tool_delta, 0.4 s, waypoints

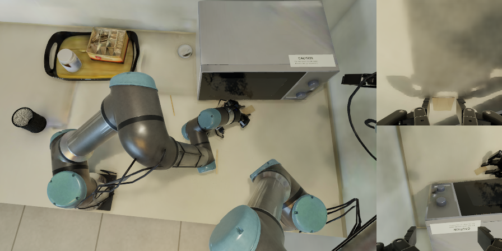R 504 584 322, 4 88 48, -100 0 9, 88. L 283 997 387, 65 67 36, -49 0 87, 43. Camera 1012, 1 95 30, 100 -1 0

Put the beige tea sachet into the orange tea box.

L501500501500500499472
